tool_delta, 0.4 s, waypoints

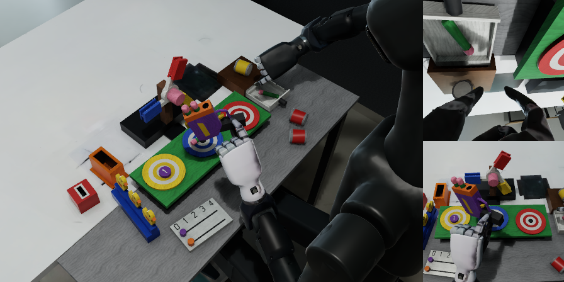R 142 945 979, -57 77 29, -58 -12 -81, 26, tips 12 97 168, 13 142 186, -2 93 119, -22 96 123, -41 100 123. L 52 814 696, -12 -6 99, -8 -99 -8, 28, tips 31 107 165, 32 157 173, 30 105 106, 50 108 102, 68 113 99. Camera 1036, 0 78 62, 100 0 0

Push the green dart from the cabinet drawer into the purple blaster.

R514480518504506505507t500501500i500500500 L500500500500500500477t500499500i500500500
